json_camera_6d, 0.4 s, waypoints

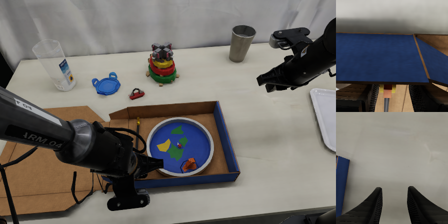R 277 -69 541, -7 26 96, 98 -18 12, 28. L -93 150 547, -1 36 93, -100 5 -3, 34. Camera 548, -2 -63 -78
{"right": {"position": [0.277, -0.069, 0.541], "rotation": [-0.199, -0.950, 0.239, 0.978, -0.175, 0.117], "gripper": 0.028}, "left": {"position": [-0.093, 0.150, 0.547], "rotation": [0.062, 0.933, -0.355, -0.998, 0.054, -0.033], "gripper": 0.034}}

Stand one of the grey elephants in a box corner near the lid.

{"right": {"position": [0.277, -0.069, 0.541], "rotation": [-0.199, -0.950, 0.239, 0.978, -0.175, 0.117], "gripper": 0.029}, "left": {"position": [-0.091, 0.100, 0.495], "rotation": [0.102, 0.929, -0.355, -0.995, 0.094, -0.039], "gripper": 0.036}}
